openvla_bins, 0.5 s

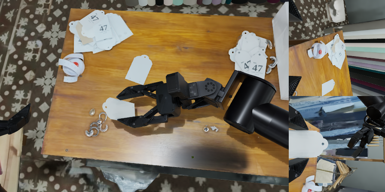R -64 36 779, -93 17 32, -7 -95 32, 59. L -342 1 775, 42 -54 73, 89 39 -22, 103. Camera 879, -7 -31 -95

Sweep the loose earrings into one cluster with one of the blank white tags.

199 107 72 129 136 155 112 128 128 128 128 128 128 255
